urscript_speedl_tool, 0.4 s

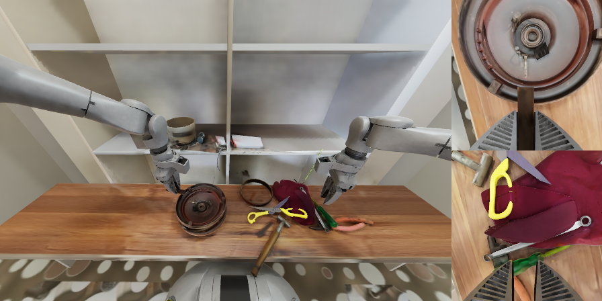R 440 511 391, 0 100 0, 25 0 97, 29. L -230 506 438, 2 100 9, -23 9 -97, 20. Base. Camera 633, 0 55 84, 100 0 0

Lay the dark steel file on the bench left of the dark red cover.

speedl(in_tool([0.000, 0.000, 0.000, 0.00, 0.00, 0.00]), a=5) # right
rq_move(192) # right
speedl(in_tool([-0.118, 0.164, 0.038, -0.17, 0.01, 0.22]), a=5) # left
rq_move(225) # left
set_base([0.000, 0.000, 0.000])
